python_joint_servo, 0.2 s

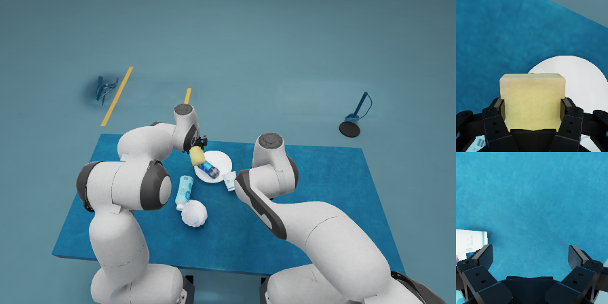R joints 11 -32 8 -155 3 124 40, 349 -136 258, 3 -2 -100, -93 -36 -2, 85. L joints -1 19 -8 -118 5 144 -76, 613 159 142, 11 -1 -99, 32 -95 5, 55. Camera -84 -15 1134, 57 1 -82, 1 -100 -1
right.servo_j([0.186, -0.554, 0.148, -2.698, 0.052, 2.173, 0.702])
right.gripper.move(0.085)
left.servo_j([-0.018, 0.337, -0.134, -2.058, 0.085, 2.505, -1.325])
left.gripper.move(0.055)

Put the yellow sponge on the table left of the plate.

right.servo_j([0.235, -0.478, 0.188, -2.676, 0.055, 2.231, 0.686])
left.servo_j([0.038, 0.298, -0.135, -2.130, 0.058, 2.526, -1.209])
left.gripper.move(0.042)
